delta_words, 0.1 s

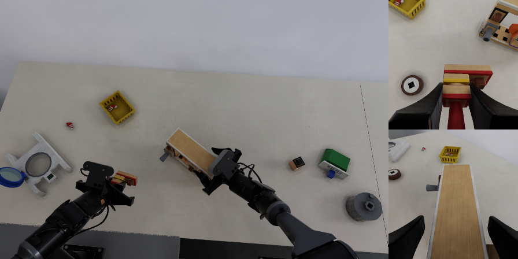R 42 839 242, -66 51 55, 64 0 77, 87. L -225 814 169, 19 83 52, 95 -3 -30, 31. Camera 966, 0 92 39, 100 0 0

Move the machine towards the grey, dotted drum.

R left 6 down 3 away 5 tipaway 0 open 1 L right 4 up 3 away 3 tipaway 1 tipright 1 close 31
